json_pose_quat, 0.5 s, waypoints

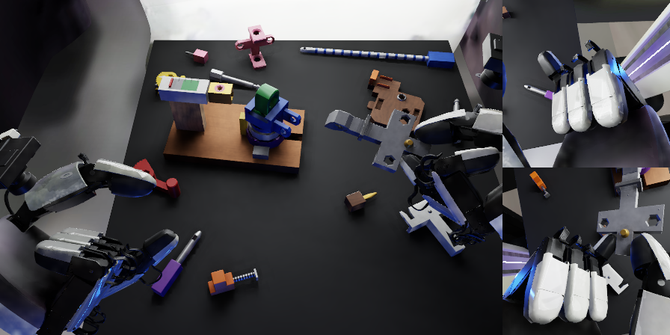R 394 -131 106, 68 30 -67, 71 -50 49, 15, tips 40 92 66, 43 51 71, 23 74 4, 38 72 -9, 49 71 -26. L 317 133 137, 58 -72 -38, -76 -31 -57, 34, tips 33 -102 75, 34 -41 77, 17 -76 7, 31 -76 -4, 42 -80 -24. Camera 138 46 463, 56 0 -83, -4 -100 -3
{"right": {"position": [0.394, -0.131, 0.106], "rotation": [0.062, 0.768, 0.496, 0.401], "gripper": 0.015, "thumb": [0.040, 0.092, 0.066], "index": [0.043, 0.051, 0.071], "middle": [0.023, 0.074, 0.004], "ring": [0.038, 0.072, -0.009], "little": [0.049, 0.071, -0.026]}, "left": {"position": [0.317, 0.133, 0.137], "rotation": [0.062, 0.591, -0.585, 0.553], "gripper": 0.034, "thumb": [0.033, -0.102, 0.075], "index": [0.034, -0.041, 0.077], "middle": [0.017, -0.076, 0.007], "ring": [0.031, -0.076, -0.004], "little": [0.042, -0.080, -0.024]}}

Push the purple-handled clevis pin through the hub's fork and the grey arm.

{"right": {"gripper": 0.000}, "left": {"position": [0.306, 0.132, 0.130], "rotation": [0.104, 0.721, -0.474, 0.495], "gripper": 0.031}}
